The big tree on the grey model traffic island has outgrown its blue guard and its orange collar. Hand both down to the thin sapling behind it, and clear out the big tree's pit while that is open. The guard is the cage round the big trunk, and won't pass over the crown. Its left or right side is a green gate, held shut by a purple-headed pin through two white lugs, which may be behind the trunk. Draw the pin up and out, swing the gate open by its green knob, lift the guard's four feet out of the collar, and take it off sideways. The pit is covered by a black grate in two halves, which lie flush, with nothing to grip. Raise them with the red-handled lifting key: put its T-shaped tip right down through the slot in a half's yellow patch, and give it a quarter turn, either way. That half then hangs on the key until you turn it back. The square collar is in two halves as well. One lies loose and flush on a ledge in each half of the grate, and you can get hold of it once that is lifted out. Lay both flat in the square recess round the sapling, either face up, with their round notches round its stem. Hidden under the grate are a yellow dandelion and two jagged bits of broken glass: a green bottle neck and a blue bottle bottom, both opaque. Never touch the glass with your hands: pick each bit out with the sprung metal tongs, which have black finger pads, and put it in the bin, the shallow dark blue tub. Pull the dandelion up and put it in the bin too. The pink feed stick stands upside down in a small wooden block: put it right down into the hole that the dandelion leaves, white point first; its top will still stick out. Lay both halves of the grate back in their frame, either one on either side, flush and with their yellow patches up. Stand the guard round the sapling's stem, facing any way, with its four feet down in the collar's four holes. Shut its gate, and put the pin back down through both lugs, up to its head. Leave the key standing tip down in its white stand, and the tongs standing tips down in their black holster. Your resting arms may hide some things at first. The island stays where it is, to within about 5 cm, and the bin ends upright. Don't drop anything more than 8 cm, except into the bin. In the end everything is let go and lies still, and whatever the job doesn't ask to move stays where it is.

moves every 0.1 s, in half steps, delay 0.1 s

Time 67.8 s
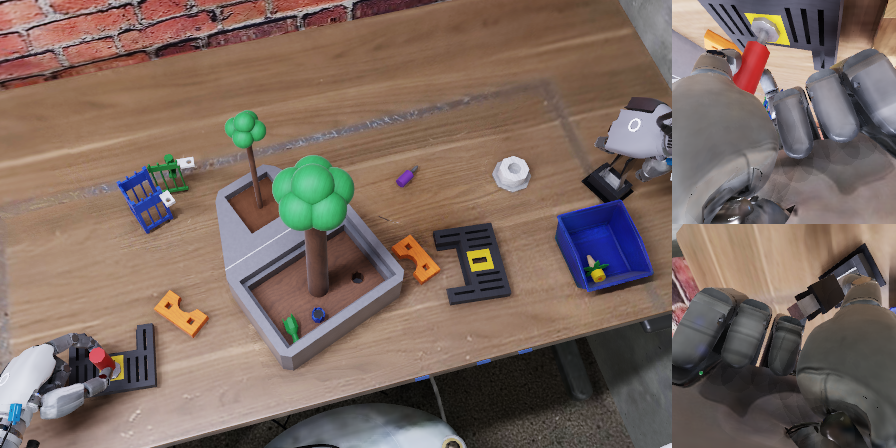C562 R621751413539587531562500422046e637677300 L415760329556579526445512583021e408679208

hold
hold
hold
R500502500499500498475 L500500500500500500522
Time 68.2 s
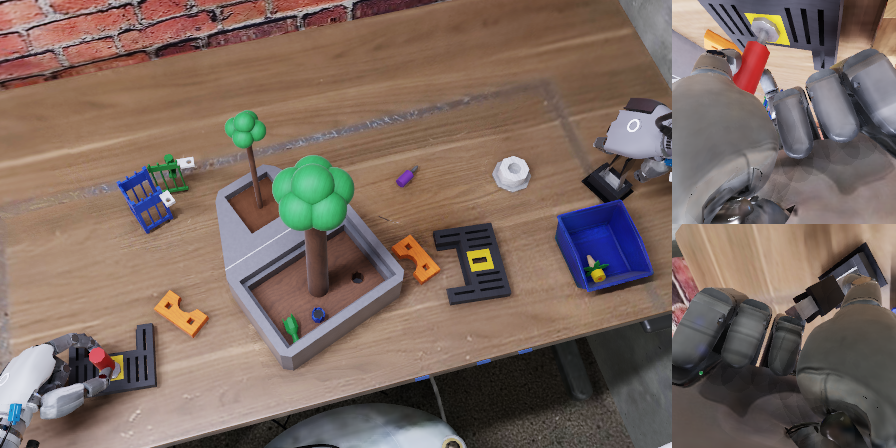C562 R621751414538587531562500422046e637678300 L415760329556579526445511583021e408679208

R500502500498500499475 L500500500500500500522
R498500499500500500491 L500500500500500500519
hold
hold
